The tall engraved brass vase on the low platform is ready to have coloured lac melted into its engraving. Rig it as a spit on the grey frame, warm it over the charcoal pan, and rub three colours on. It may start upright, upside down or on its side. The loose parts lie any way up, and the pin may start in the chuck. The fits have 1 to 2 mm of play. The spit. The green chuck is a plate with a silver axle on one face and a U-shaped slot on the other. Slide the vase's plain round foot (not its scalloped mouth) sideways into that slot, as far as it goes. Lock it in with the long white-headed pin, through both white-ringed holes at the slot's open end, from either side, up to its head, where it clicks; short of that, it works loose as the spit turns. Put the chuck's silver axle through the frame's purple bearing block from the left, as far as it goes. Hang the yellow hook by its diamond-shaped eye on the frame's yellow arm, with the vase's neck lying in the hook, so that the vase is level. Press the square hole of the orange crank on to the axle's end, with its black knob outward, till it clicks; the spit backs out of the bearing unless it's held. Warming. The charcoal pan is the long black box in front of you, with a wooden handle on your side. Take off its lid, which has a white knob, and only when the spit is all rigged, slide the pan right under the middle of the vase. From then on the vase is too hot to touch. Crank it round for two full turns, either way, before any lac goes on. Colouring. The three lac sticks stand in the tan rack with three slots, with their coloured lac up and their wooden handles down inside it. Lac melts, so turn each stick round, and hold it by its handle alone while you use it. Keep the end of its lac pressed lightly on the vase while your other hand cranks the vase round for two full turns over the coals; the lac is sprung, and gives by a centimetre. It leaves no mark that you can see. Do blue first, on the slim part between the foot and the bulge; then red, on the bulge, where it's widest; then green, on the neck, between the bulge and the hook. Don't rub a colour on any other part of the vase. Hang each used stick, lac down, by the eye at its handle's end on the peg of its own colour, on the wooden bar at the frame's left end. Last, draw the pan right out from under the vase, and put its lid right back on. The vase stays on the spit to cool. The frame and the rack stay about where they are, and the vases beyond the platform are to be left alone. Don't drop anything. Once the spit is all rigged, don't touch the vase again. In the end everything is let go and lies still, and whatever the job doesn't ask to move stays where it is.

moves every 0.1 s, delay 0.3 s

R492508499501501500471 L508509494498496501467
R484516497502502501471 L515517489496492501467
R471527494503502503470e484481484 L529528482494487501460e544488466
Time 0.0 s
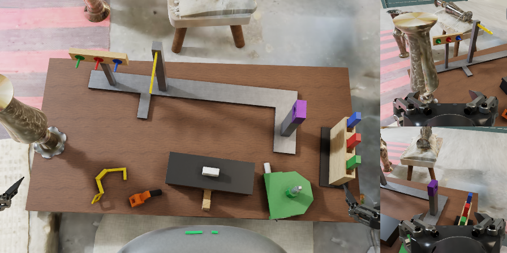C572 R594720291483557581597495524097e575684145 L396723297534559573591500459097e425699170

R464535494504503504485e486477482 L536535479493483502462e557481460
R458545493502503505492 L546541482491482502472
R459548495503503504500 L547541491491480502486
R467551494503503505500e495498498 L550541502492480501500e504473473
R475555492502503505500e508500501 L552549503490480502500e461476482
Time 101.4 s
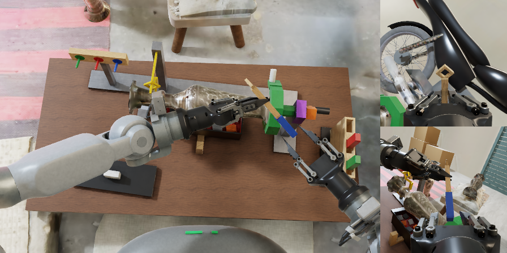C572 R556715315447526581573467559042e608686166 L542703330596495526512421440012e395674268

R530530515498494479500 L490499506509499513490
R532538519496493475500 L485497507515498519490
R532540525496492474500 L485494509518498521490
R528540527496492474500 L488497508518499523490
R527540532496492474500 L495499511519499524490
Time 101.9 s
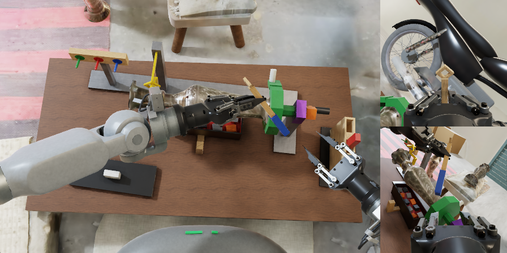C572 R570724315451542576558451564042e616679168 L539704331596507527524430433012e393669269

R523539534495492475500 L501502514519499524490e504492510
R520534531495493479500 L508505513518499523490e513500515
R516530526496494482500 L512504515518498522490
R511523517497496487500 L511502511513499516490
R506516510498497492500 L508502506509500510490
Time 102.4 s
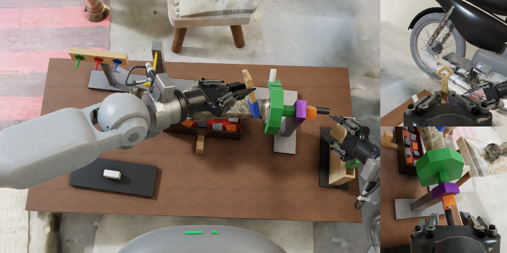C572 R584742333468566568522436573042e631678193 L535707339585538538549473417012e390659272

R502509504499499497500 L502503504504500505490
R499504500
R498502498
R498501498
R498501499
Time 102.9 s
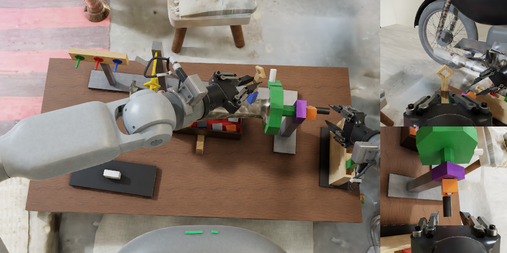C572 R589749340476573565507435576042e632680205 L538709343575547546553499415012e396658279

hold
R498500499
R498501499
R498501499
R498501499
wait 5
R497507507 L500506500
R494515514 L500512500
R494519514 L500515499
R494518512 L501513499
R497510506500500500460 L501510499
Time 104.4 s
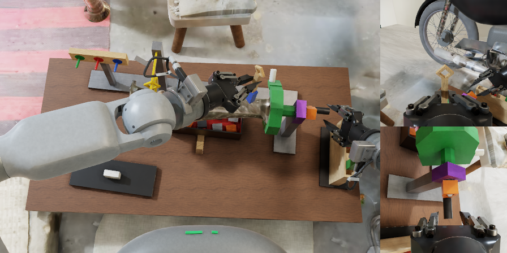C572 R588751342476572565507435576042e631681206 L538710344575547546553499415012e396658279

R499504501500500500460 L502509498
R501501500500500500471 L502505498
R501501500500500500482 L501504498
R501501500499500499482 L501502498
R501501500499501499482 L501502498
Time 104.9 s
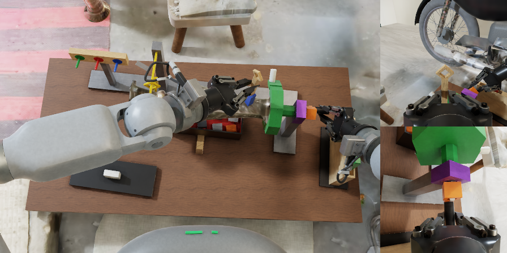C572 R586756346476572565508435576019e628687210 L538715344575547546553499415012e397660279

L501502498
L501502498
L501502498
L501502498
L501501499
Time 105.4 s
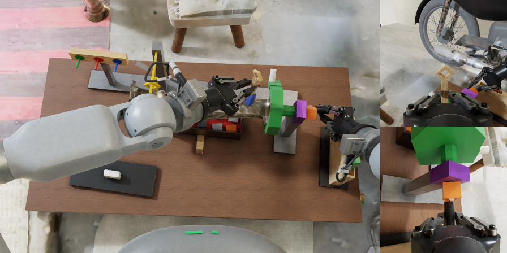C572 R586756346477573564508435576019e627687210 L538715344575547546553499415012e397660279

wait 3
R500503497500500500507
R498506494
R498507488
R498505485
R498502481
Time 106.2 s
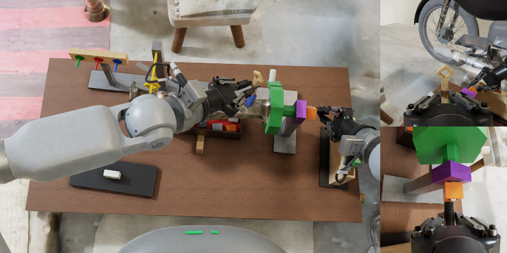C572 R586757345477573565508435576019e628687209 L538716344575547546553499415012e397661279

R498499479
R498493480
R498490481
R498485484
R498482487
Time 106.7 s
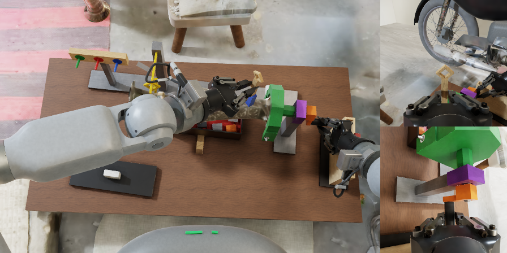C572 R585758337477573565508435576019e629684203 L538716344575547546553499415012e397661279

R498480492
R499478496
R499477502
R500477506
R501477512
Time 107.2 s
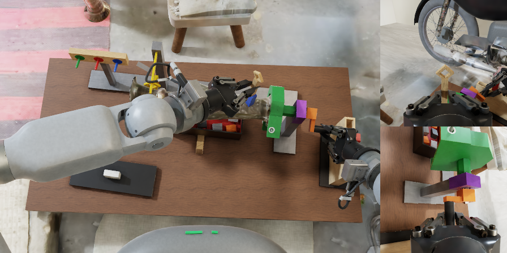C572 R584751330477573564508436576019e632678198 L538716344575547546553499415012e397661279

R501477516
R502480521
R502484523
R503491523
R503497522
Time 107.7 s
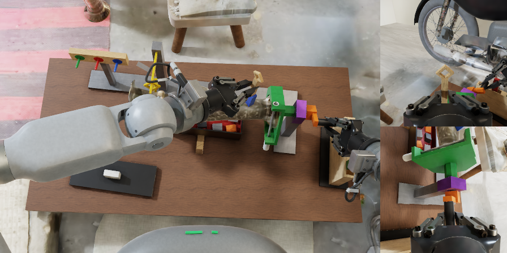C572 R585743334477574563507437577020e634676201 L538716344575547546553499415012e397661279

R503504521
R503508520
R503513517
R502516514
R502520509
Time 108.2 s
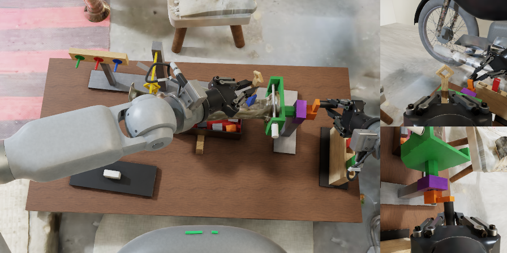C572 R586740345477573564507435576020e632681209 L538716344575547546553499415012e397661279

R501521506
R500522501
R499522497
R498520492
R498519488
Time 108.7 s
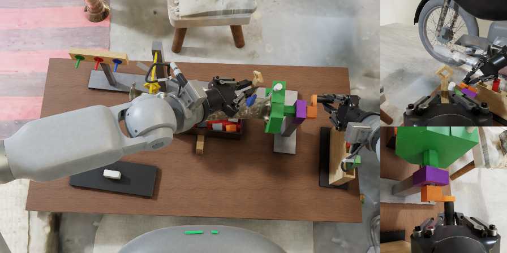C572 R587749350477573565507435576019e628686213 L538716344575547546553499415012e397661279

R497515484
R497512482
R498506481
R498502480
R498497479
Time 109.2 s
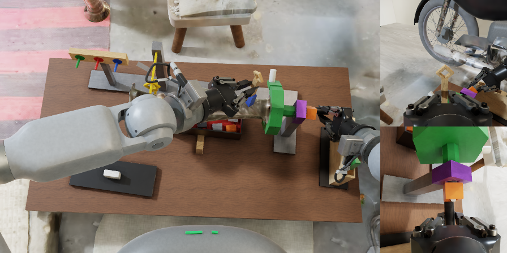C572 R586758345477573565508435576019e627687209 L538716344575547546553499415012e397661279

R498494479
R498489482
R498486484
R499482488
R499480492
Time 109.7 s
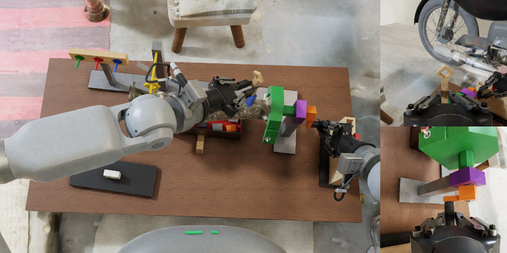C572 R585757335477573565508435576019e629683201 L538716344575547546553499415012e397661279

R499478497
R499476501
R500476507
R500477511
R501479517
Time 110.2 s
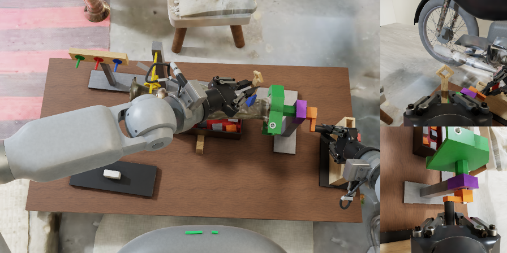C572 R584749330477573564508436576019e632678198 L538716344575547546553499415012e397661279

R502480520
R502485523
R503491523
R503498522
R503503521
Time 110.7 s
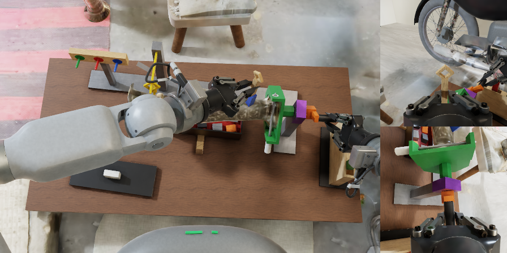C572 R585741336477574564507436577020e633678203 L538716344575547546553499415012e397661279

R503509519
R503513517
R503517513
R502519510
R501521505
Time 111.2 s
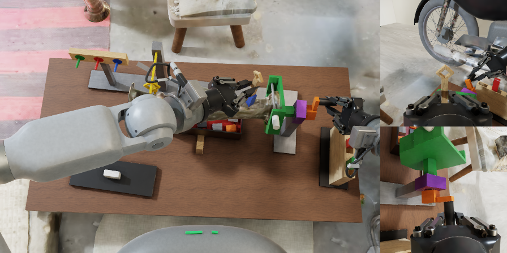C572 R586741346477573565507435576020e631683210 L538716344575547546553499415012e397661279

R500522502
R499522496
R499521492
R498518488
R497516485
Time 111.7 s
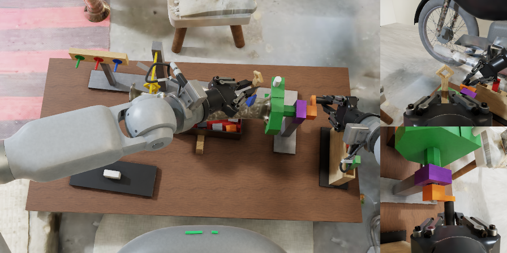C572 R587751350477573565507435576019e627687213 L538716344575547546553499415012e397661279

R497511482
R497507480
R498501480
R498498479
R498493480
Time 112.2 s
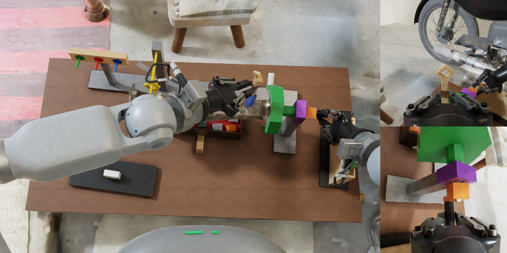C572 R586758343477573565508435576019e627687207 L538716344575547546553499415012e397661279

R498489481
R498485485
R498482488
R498481492
R499481496
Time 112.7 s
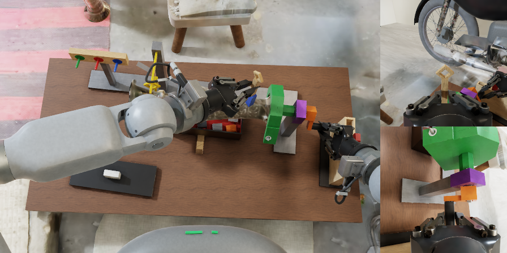C572 R585756333477573565508435576019e629683200 L538716344575547546553499415012e397661279

R499484500
R499486503
R499490503
R499493503
R499495503
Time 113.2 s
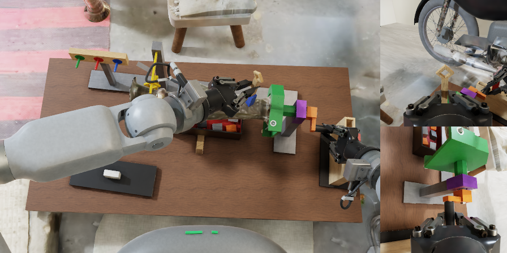C572 R584749330477573564508436576019e632678197 L538716344575547546553499415012e397661279

R499495503
R499495503
R499495503
R499495503
R499496502
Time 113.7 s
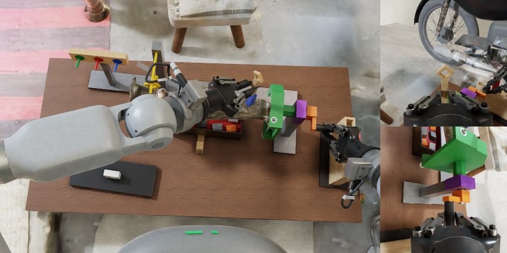C572 R584748330477574564508436577019e632678198 L538716344575547546553499415012e397661279

R499497501
R499497501
R500498501
R500498501
hold
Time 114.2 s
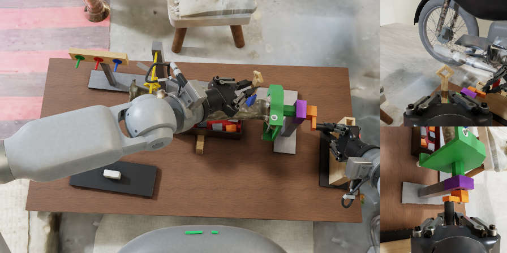C572 R584748331477573564508436576019e632678198 L538716344575547546553499415012e397661279

hold
hold
hold
hold
hold
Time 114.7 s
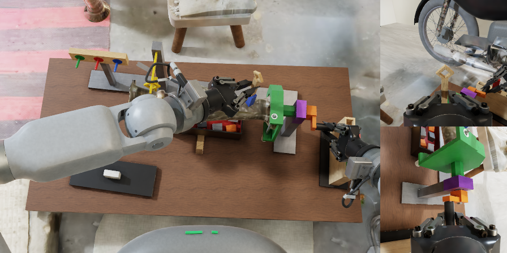C572 R584747331477573564508436576019e632678198 L538716344575547546553499415012e397661279

hold
R500500500500500500516 L499488500
R500500500500500500516 L498475501
R503492490500500500511 L486471500501497498490
R507483481 L473475497500494497490
R513473482504497492500 L455485491498492496490
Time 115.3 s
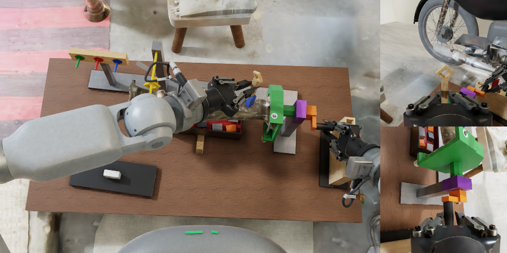C572 R584747331477573564508435576027e633676197 L538714343575548546553499415012e395660277

R517468485509493485500 L445487488498491495490e461497451
R516470488513488478500 L438491486497489495490e460494443
R518474492516486472500 L441489485497489495490
R514484492514483470500 L441491486497489495490
R512493489510481468500 L439493487498489496490
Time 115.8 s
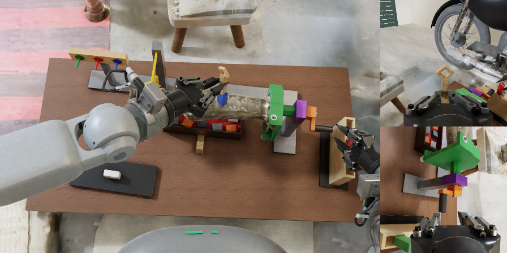C572 R590736323483570570492429570034e637664189 L516705341570546554564493423012e381654262

R511502488507480466500 L439498487498489497490
R510509489505481466500 L440501487498490497490
R510518489503482466500 L440508487499490499490
R510526488500482465500 L439512489500489500490
R511533488499485466500 L447519492499490501490
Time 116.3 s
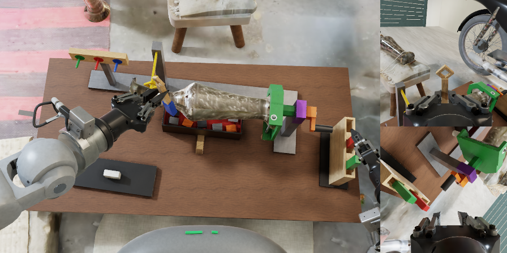C572 R597730319495559581431440540034e640649186 L483703334561543566577484439012e367641235

R511535490499487468500 L451526497499491503490
R511534488497490473500 L461533508501492503490
R508531485496495484500 L467539516501493504490
R503515492499499494500 L480544525500495505490
R503507497 L486547533501496505490
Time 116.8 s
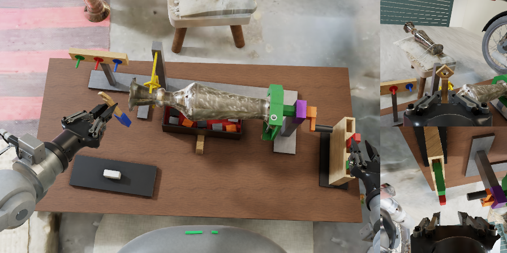C572 R601739317507554584401491514034e645642202 L456712331548545576587485453012e365630221

R502504498 L494549538501497505490
R502503498 L494551540500497506490e512552525
R501502498 L501543542501498505490e516553521
R501502498 L502535544502497503490
R501502498 L503523535501498503490
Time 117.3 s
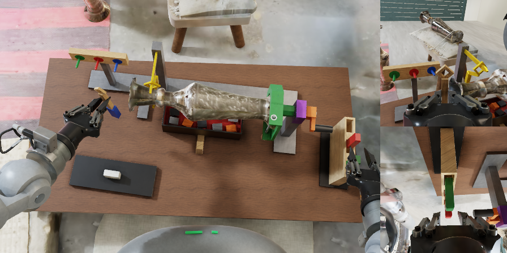C572 R602745315510555583401501512034e644648198 L449736346539548579591493460012e368644234

R501502499 L502513525501498503490
R501502499 L500503515
R501502499 L501500506
R501502499 L499498503
R501502499 L500497503
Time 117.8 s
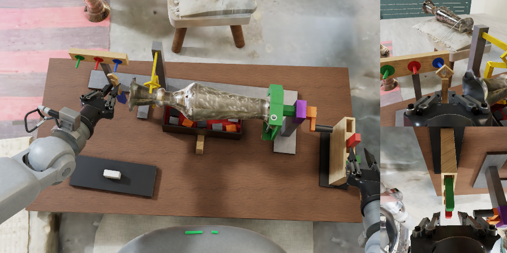C572 R602745315510555583401501512034e644648198 L451750361534549580592499462012e374662243

L500497503
L500497502
L500497502
L500498502
L500498502
L500498502
L500498502
L501498502
L501498501
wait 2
